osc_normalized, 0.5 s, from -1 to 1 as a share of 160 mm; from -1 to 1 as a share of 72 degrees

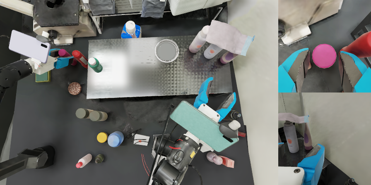R 192 -464 297, 69 -67 -26, -70 -72 0, 73. L 442 125 100, 53 -29 -79, -48 -88 0, 55. Camera 120 -193 855, 15 0 -99, -10 -100 -1

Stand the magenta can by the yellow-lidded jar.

[0.000, 0.000, 0.000, 0.000, 0.000, 0.000, 0.06, 0.005, -0.004, -0.012, 0.001, 0.007, -0.003, 0.40]
